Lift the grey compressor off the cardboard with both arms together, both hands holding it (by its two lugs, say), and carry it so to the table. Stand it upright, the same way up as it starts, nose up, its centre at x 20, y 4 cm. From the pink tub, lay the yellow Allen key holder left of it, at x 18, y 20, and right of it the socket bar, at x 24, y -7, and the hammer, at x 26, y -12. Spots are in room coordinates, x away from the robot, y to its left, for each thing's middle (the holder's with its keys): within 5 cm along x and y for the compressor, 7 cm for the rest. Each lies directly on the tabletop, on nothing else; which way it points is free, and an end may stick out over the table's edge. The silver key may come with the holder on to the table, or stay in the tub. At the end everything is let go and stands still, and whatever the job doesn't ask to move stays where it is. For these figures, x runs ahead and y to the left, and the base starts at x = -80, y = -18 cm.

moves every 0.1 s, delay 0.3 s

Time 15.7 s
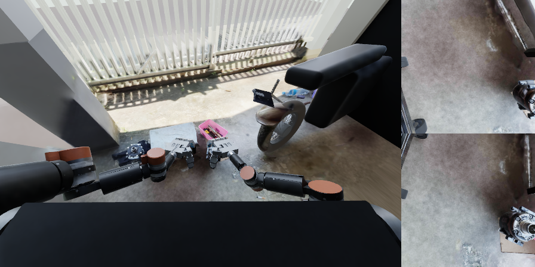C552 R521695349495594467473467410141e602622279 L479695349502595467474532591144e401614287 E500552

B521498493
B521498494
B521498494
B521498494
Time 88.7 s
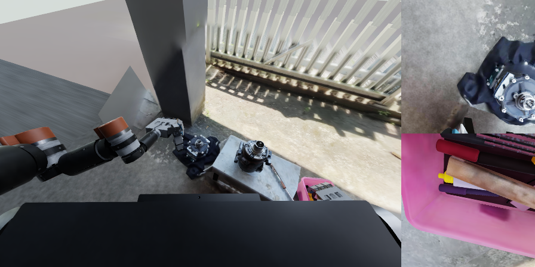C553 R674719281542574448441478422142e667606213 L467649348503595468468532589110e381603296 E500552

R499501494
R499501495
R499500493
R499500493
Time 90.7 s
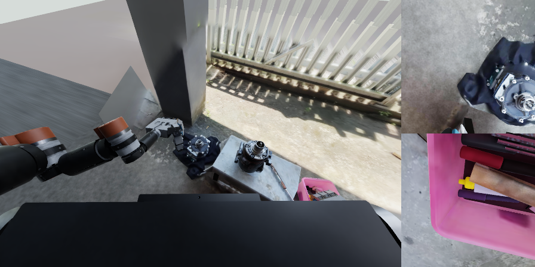C553 R673719270542574448441478422142e667602207 L467649348503595468468532589110e381603296 E500552

hold
hold
hold
R501500506
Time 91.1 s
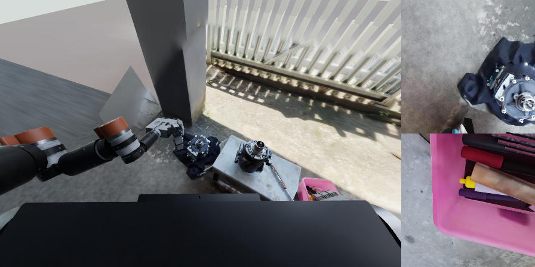C553 R672717270542574448441478422142e668601207 L467649348503595468468532589110e381603296 E500552

R502500511
R502500513
R501501514
R501501514
R501501512
R501501512
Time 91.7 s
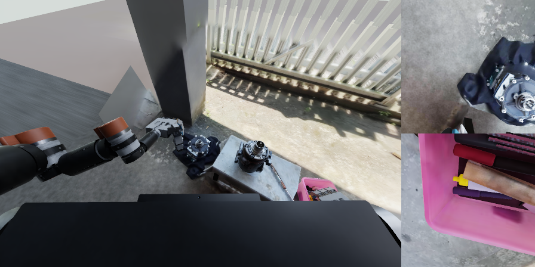C553 R673717275542574448441478422141e668603209 L467649348503595468468532589110e381603296 E500552

R501502513
R501502509
R501504504
R500506501
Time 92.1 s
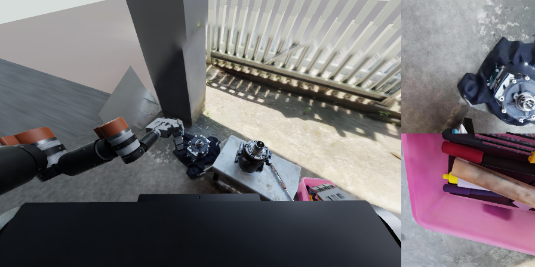C553 R674718280542574448441478422141e667605211 L467649348503595468468532589110e381603296 E500552

R499505498
R499504495
R500502493
R499501491
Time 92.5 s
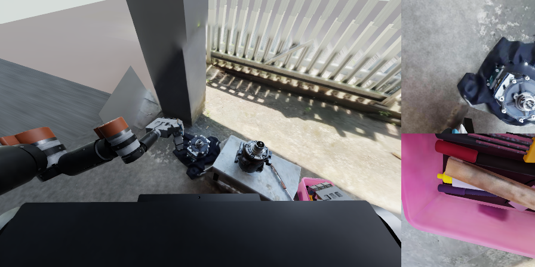C553 R674719282542574448441478422141e667606213 L467649348503595468468532589110e381603296 E500552

R499501490
R499500490
R499500494
R499501495
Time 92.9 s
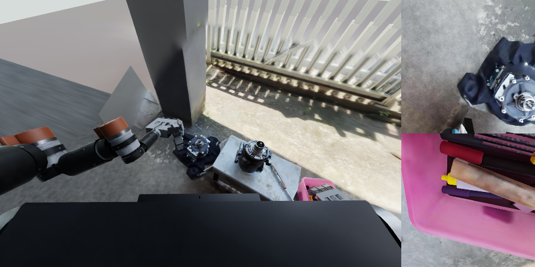C553 R674720279542574448441479422142e667606212 L467649348503595468468532589110e381603296 E500552

R499501493
R498501493
R498501493
R499501493
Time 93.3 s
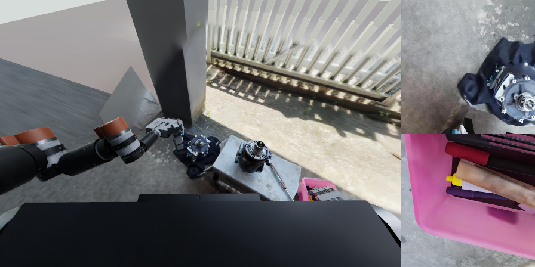C553 R673720276542574448441479422142e667605211 L467649348504595468468532589110e381603296 E500552

R499501494
R499501495
R499501495
R499501495
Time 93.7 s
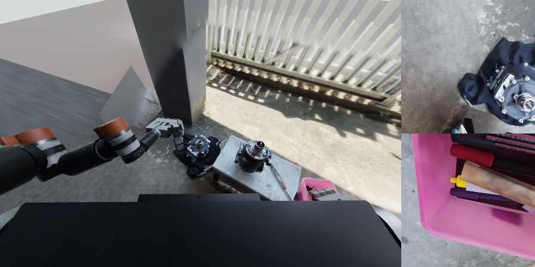C553 R673720274542574448441479422142e667604209 L467649348504595468468532589110e381603296 E500552

R499501495
R499501496
R499501496
R499500496
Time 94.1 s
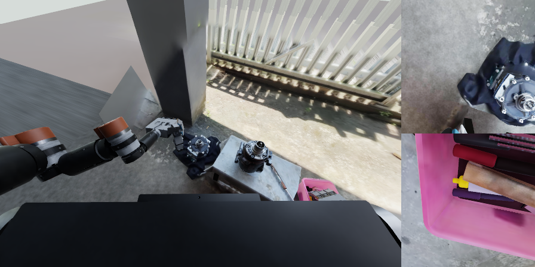C553 R673720272542574448441479422142e667603209 L467649348503595468468532589110e381603296 E500552

R499500497
R499499498
R500496499
R500496500
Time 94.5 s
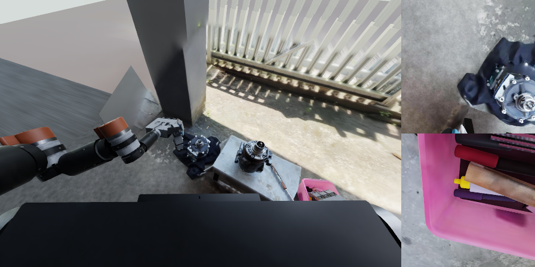C553 R673720271542574448441479422142e667603208 L467649348503595468468532589110e381603296 E500552

R501496501
R501498501
hold
hold
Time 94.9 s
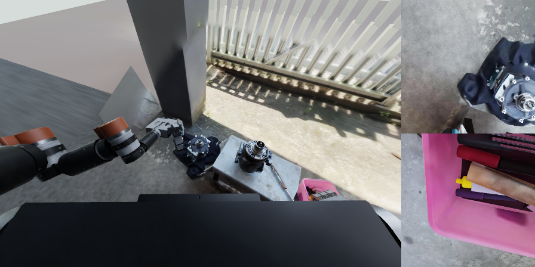C553 R673718270542574448441478422142e667602207 L467649348503595468468532589110e381603296 E500552

hold
R500498503
R501495506
R501494509501500502500
R501495512502501504500
R502495513502501504500
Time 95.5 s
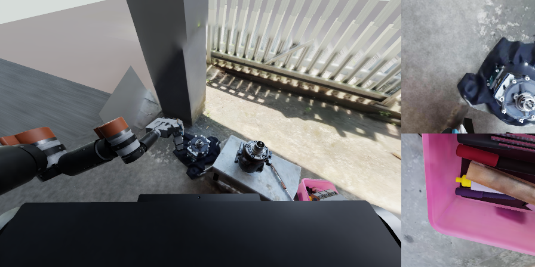C553 R673717271542574448441478422141e668601207 L467649348503595468468532589110e381603296 E500552

R501497507
R500499507502502503490
R499500510503503505490
R500500510503502504500
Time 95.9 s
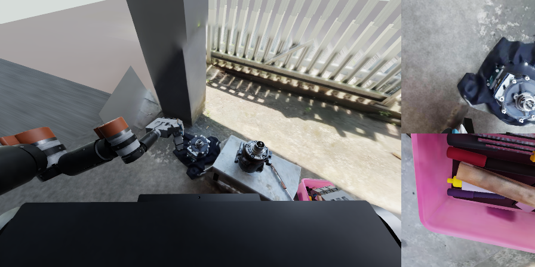C553 R673715276537577449441477422142e670600210 L467649348504595468468532589110e381603296 E500552

R500499509503502504500
R500499509502502504500
R500500505
R500500504501500501491
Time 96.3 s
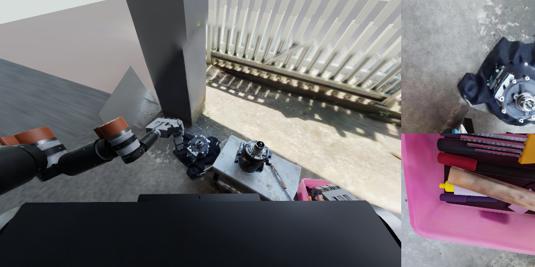C553 R672714280530582451440476424129e671599212 L467649348503595468468532589110e381603296 E500552

R499500505502501503491
R500500506502502503500
R500500506501501502500
R500500505501501502500
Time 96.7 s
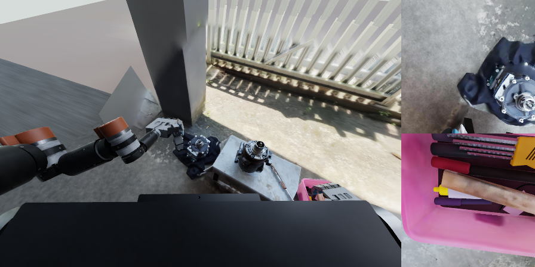C553 R672714282525584452440475424122e672599214 L467649348504595468468532589110e381603296 E500552

R500500504502501502500
R500500504502501502500
R500500504
R500500503501501501500
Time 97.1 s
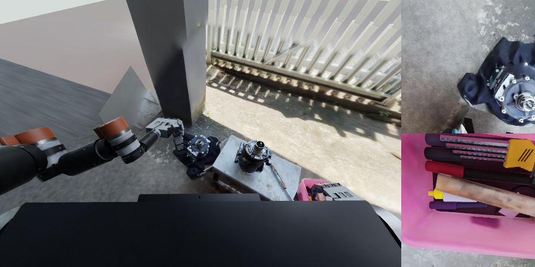C553 R672714285520586454439474425119e672600215 L467649348504595468468532589110e381603296 E500552

R500500503
R500500503500500502500
hold
R501500501501500500492
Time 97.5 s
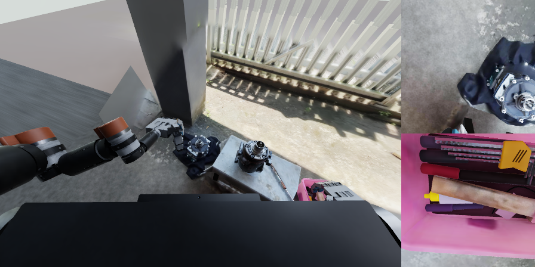C553 R672714286518587455438474426119e672600216 L467649348504595468468532589110e381603296 E500552

R499501502501501501492
R499501502
R500500502
R500500502501501501500
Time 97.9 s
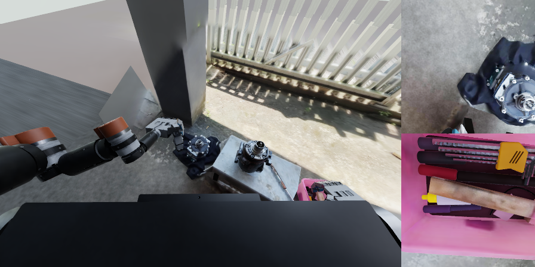C553 R672714287516588456439474426113e672600217 L467649348504595468468532589110e381603296 E500552

R500500502
R500501502501500501500
R499501503
R500500502500501501500
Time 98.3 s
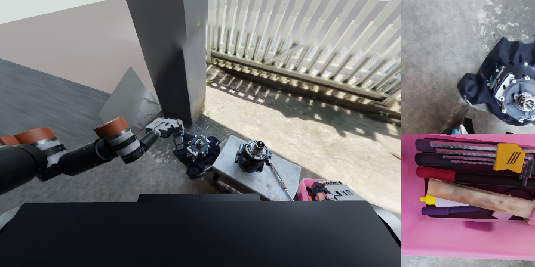C553 R672714288514589456438473426109e672600217 L467649348504595468468532589110e381603296 E500552

R500500502
hold
hold
hold
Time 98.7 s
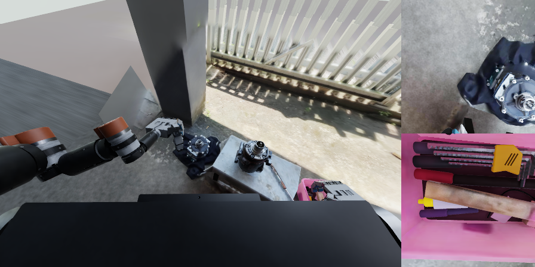C553 R671714289512589457438473427109e672600218 L467649348504595468468532589110e381603296 E500552

hold
R501502499502498500500
R502504498503497499500
R504507496504496497510
R504509495506495496510
R504511494505495496513
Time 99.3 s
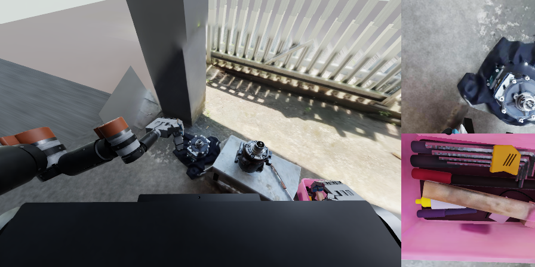C553 R672714289513590459439474425110e672601218 L467649348504595468468532589110e381603296 E500552

R503512494504496497510
R502513496504497498510
R501514497503499499507
R501509498
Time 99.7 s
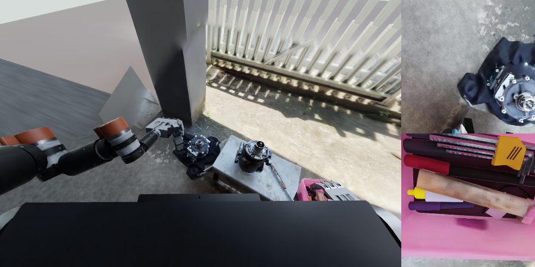C553 R674718287521592467443484419125e669605219 L467649348503595468468532589110e381603296 E500552

R501509498501499500506
R501512497502499500506
R501509498
R499507499501499499500
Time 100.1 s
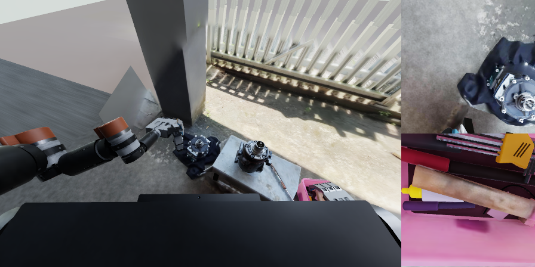C553 R675723285522593471445488417133e665611220 L467649348503595468468532589110e381603296 E500552

R500509499
R500509500
R499508501
R500507500
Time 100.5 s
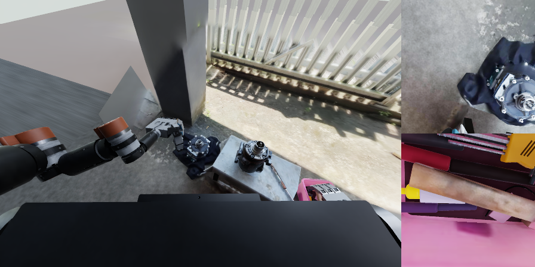C553 R675727284524593473446490417136e661615223 L467649348503595468468532589110e381603296 E500552

R500506499
R502503496498499499500
R503500494497498498500
R504498493498498498500
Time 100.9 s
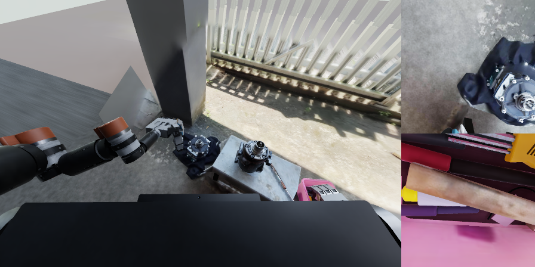C553 R675730284524593474446490416136e657619225 L467649348503595468468532589110e381603296 E500552

R504498491498499498500
R504498491498499498500
R504498491497499498500
R504498492497498498500
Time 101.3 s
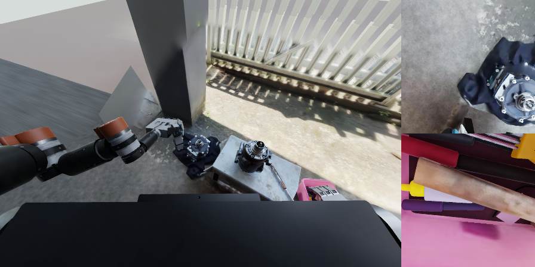C553 R676730282527592471448489416139e659617224 L467649348503595468468532589110e381603296 E500552

R504497492498498499500
R502498498498498498500
R500499505497498498500
R499499508498498499491
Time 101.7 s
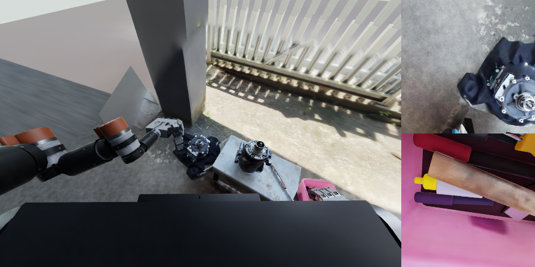C553 R678729278530590468449487415139e662614222 L467649348503595468468532589110e381603296 E500552

R499499508499498499491
R499500507499498499500
R499500507
R499500506499499499500
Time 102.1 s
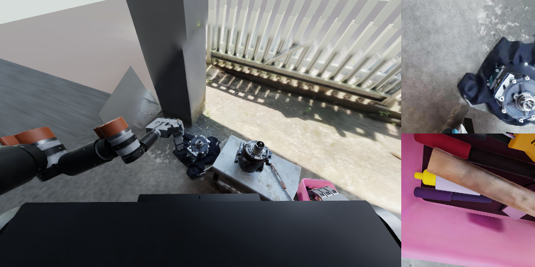C553 R678728280534588466452485414129e664612223 L467649348503595468468532589110e381603296 E500552

R499500505499499499491
R499500505499499499491
R499500504
R499500504
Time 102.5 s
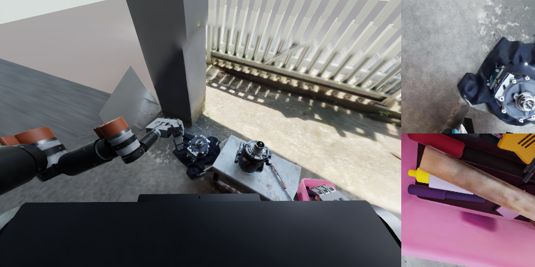C553 R678728282535587466453485413125e665612224 L467649348503595468468532589110e381603296 E500552

R499500504500499500500
R499500503
R500500503499499499500
R500500503
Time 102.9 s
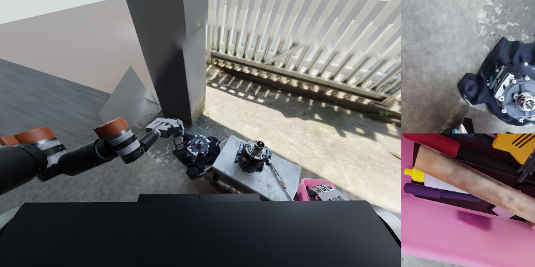C553 R677728284537586465454484413118e665612225 L467649348503595468468532589110e381603296 E500552

R500500503
R499500502
hold
R500500502500499500491
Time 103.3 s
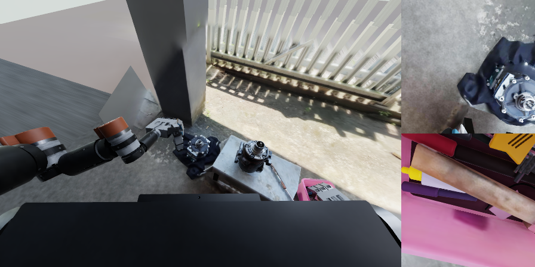C553 R677728285538586465455484412118e665611226 L467649348503595468468532589110e381603296 E500552

R500500502499499500490
R500500503
R500500503
R500500502500499499500
